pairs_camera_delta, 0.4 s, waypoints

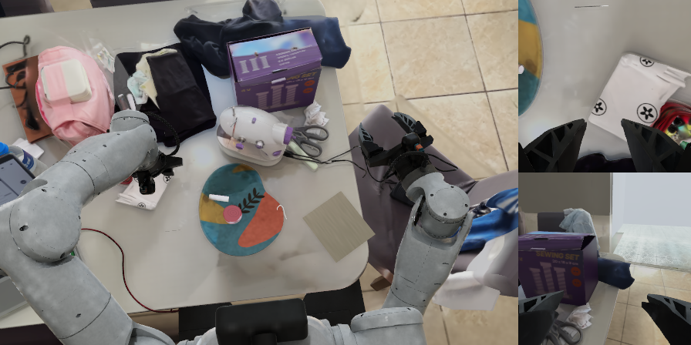R 270 -109 1087, -36 -76 54, 93 -34 13, 79. L -247 4 1195, 2 27 96, -100 6 0, 34. Camera 1214, -2 -32 -95

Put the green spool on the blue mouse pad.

L: position x=-130 y=-53 z=+36 rotation rx=-2.8 ry=+3.1 rz=+9.4 grip=-1
